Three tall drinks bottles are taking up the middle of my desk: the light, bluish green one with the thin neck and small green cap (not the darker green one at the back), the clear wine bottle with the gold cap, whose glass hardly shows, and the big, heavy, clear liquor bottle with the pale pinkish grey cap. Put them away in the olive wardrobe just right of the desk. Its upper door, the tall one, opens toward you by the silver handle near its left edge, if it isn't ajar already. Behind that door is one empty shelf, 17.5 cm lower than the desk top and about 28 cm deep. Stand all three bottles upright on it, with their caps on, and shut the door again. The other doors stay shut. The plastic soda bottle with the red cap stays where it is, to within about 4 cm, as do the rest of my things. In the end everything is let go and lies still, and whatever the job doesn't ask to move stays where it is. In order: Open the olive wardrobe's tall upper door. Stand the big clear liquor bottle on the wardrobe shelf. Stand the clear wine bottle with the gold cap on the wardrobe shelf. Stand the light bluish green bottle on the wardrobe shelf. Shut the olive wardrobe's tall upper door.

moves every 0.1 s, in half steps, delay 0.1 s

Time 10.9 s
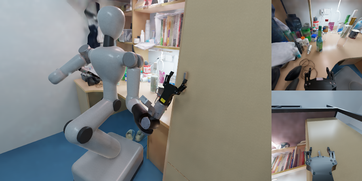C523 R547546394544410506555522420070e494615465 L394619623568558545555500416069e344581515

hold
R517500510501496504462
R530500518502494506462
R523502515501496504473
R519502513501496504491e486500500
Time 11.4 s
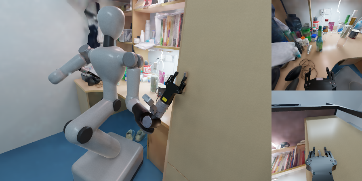C523 R551546396546411506556524421034e494615466 L394619623568558545555500416069e344581515

R521502512502496506500e483500500
R522500514500496507500
R515500511
R514500510501496504500
R513502508501496504500
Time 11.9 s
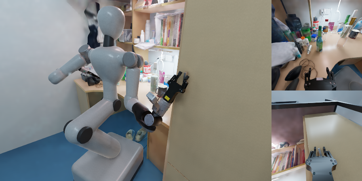C523 R555546399549413507558527423032e492615466 L394619623568558545555500416069e344581515

R511502509501496504500
R513500511501496504500
R510500510
R506502505501498502467
R503502500500498500467
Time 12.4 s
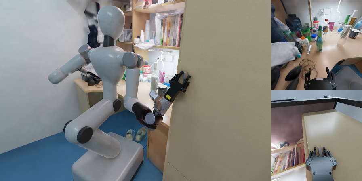C523 R558546400552415507558529424021e492615467 L394619623568558545555500416069e344581515

R501500502500498500479
R500500503500498500482
R500500503500498500482
R500500503500498500482
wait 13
R496500501
R493500497500496500490
R488500494500494500490
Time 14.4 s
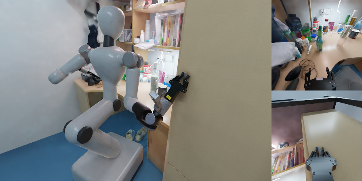C523 R558546400552415508559529425019e491615466 L394619623568558545555500416069e344581515

R486500490501494502490
R485500489501492502490
R482500488501492502490
R480500485503492500490
R478500483503492500490
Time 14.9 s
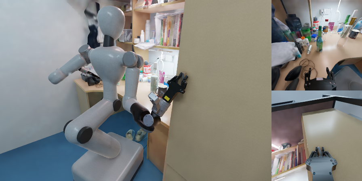C523 R554546397552415510563531429020e489614462 L394619623568558545555500416069e344581515

R476500480504490502490
R474500477504490502490
R471500474505490504490
R470500472505490504490
R471500469506490505490
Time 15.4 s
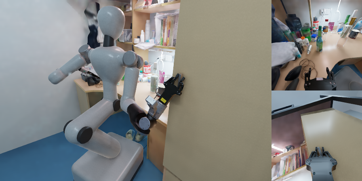C523 R548546392554416511569536437021e485612457 L394619623568558545555500416069e344581515

R468500466508488504490
R466500463509490506490
R467500460509492506490
R467500457509494509490
R465500454509494509490
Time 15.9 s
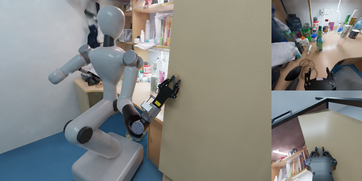C523 R541547383557418510572544446023e480608451 L394619623568558545555500416069e344581515

R465500451509496509490
R467500450509498509490
R468500449508500511490e458464466
R470500448508500514490e453460465
R473500448507500517490
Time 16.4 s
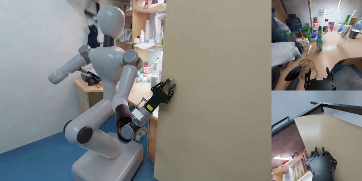C523 R533547371563422505569553452023e473602444 L394619623568558545555500416069e344581515

R474500447508500519490
R477500447508500519490
R478500445508502519490
R482500447508504519490e472452468
R486500449506504518490e472450468
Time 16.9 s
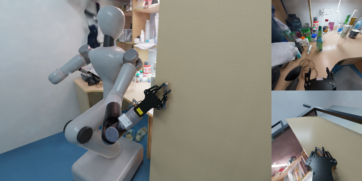C523 R526547358573431498561566456022e467593437 L394619623568558545555500416069e344581515

R491500453506504518490
R493500456506504515490
R500500473503502510490
R504502478501502509490
R504502478503502508490
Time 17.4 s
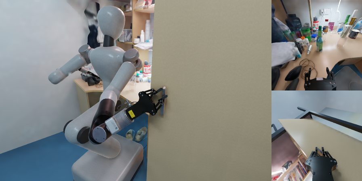C523 R522547349579439493553573456019e464585431 L394619623568558545555500416069e344581515

R505502477503502508490
R508502484
R509502489
R509502489502500506490
R510502486503502505490
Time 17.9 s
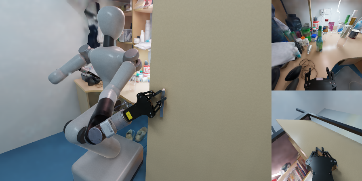C523 R521547344580441490550575457018e464582429 L394619623568558545555500416069e344581515

R510502486502500506490
R511504487502500506490e497480490
R511504492
R514504500
R513506501501498504486
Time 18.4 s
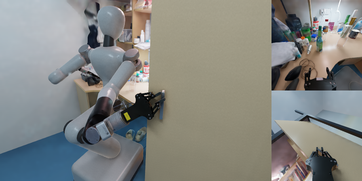C523 R519546342580442488549576457000e463579428 L394619623568558545555500416069e344581515

R516510501
R506500501
hold
hold
hold
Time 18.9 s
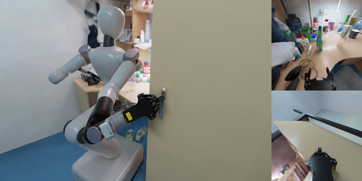C523 R522547342582444489547577458000e463579428 L394619623568558545555500416069e344581515

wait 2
R503508498500502503500e500498497
R513530491498504511500e500494497
R526560484496508522500e499492496
R534586478493514532500e498488494
R535614477490516541500e497486495
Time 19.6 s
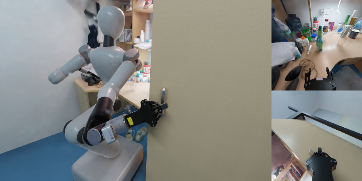C523 R526558339588455485534581453000e463578427 L394619623568558545555500416069e344581515

R525640477487516551500e495484493
R512658479482516557500e496480491
R494668485476514563500e494480492
R471674491473510569500e493478493
R445668495471504570500e494478492
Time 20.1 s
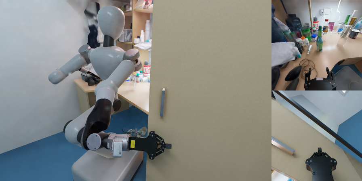C523 R528598335597500476485575436000e462574425 L394619623568558545555500416069e344581515

R424660500470500571500e494478492
R410642505467494568500e494478495
R395626511468488565500e494478495
R388602511471486560500e494480495
R393580512475484555500e492480496
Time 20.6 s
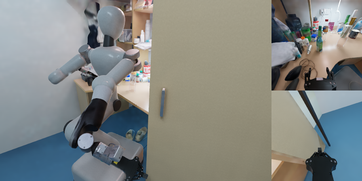C523 R505633337585547475456535417000e461569424 L394619623568558545555500416069e344581515

R400560512478482548500e492482499
R412544511482484540500e494486499
R434526508488488528500e494488499
R459514507494492516500e499494498
R482504503497496507500e502498499
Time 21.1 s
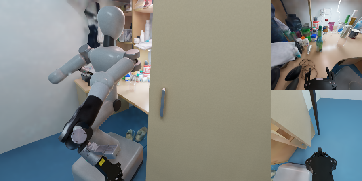C523 R486644339570567476460510409000e459566424 L394619623568558545555500416069e344581515

hold
hold
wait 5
R510514527502488503540
R520526552505476507540
R513520540505484504540
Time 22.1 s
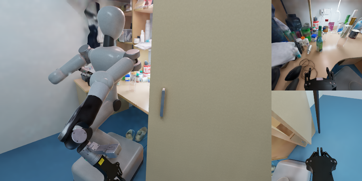C523 R488647344570570484468510406027e459566424 L394619623568558545555500416069e344581515

R513518540505484504540
R517526554505478504530
R520526559505476504517
R519526560505476504505
R521526564505474504500
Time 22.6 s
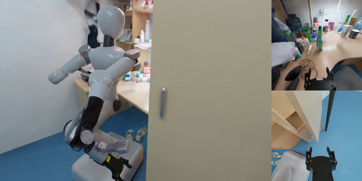C523 R492652357569572499485513402068e457565425 L394619623568558545555500416069e344581515

R521526564505474504500
R523522563507476503500
R524520564506476501500e503484493
R525520566506474501500e506482491
R524518569507474503500
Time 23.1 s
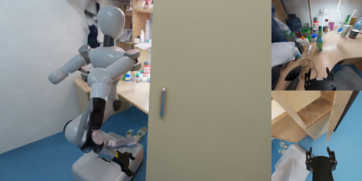C523 R498658373565573518508518402068e456563424 L394619623568558545555500416069e344581515

R532512566507476500500
R535508566506476498500
R523504543504484499500
R526500543506486498500e513482488
R533498553508482497500e516478484
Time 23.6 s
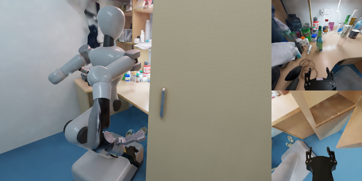C523 R505660387562571533525522406068e457560423 L394619623568558545555500416069e344581515

R538498564508478497500
R527498542505486497500
R527494542505488497500
R533490553507486495500
R541486564508482494500e515476487
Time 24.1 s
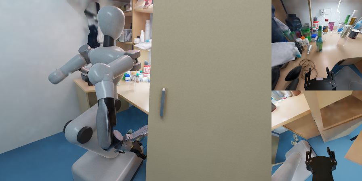C523 R513659401558567546539527412068e460556421 L394619623568558545555500416069e344581515

R527490542505488497500e518478487
R526490543503488498500
R532486551505488494500
R540480563507486493500
R527486542504490495500
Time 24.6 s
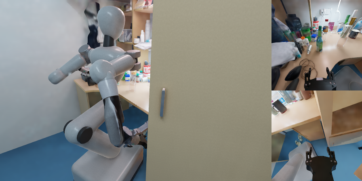C523 R521656414555562556551529419068e462552419 L394619623568558545555500416069e344581515

R527484542505490494500
R533480550504490492500
R542476559505486489500
R528482539504490492500
R529482541504492492500
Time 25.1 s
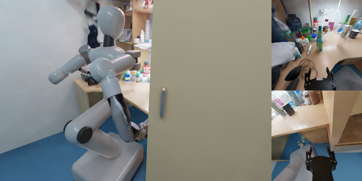C523 R528651426552556564560529425068e463550418 L394619623568558545555500416069e344581515

R533478553504492492500
R539472561505488489500
R526480540503492493500
R528478539503494493500
R530472550503492490500
